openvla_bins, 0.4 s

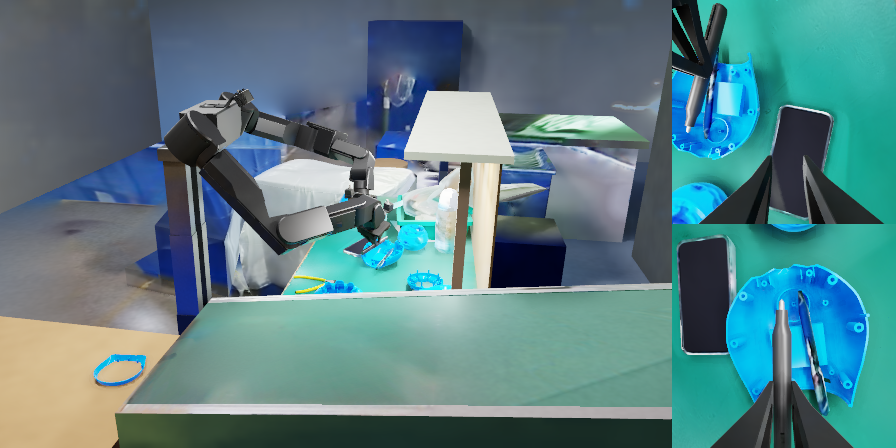R 131 60 1970, 17 69 71, 76 37 -53, 14. L 84 -12 2076, -4 100 -6, -88 -1 47, 24. Camera 818, 0 -94 -34

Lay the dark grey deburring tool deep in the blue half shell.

128 128 129 128 128 128 0 128 128 128 128 128 129 65
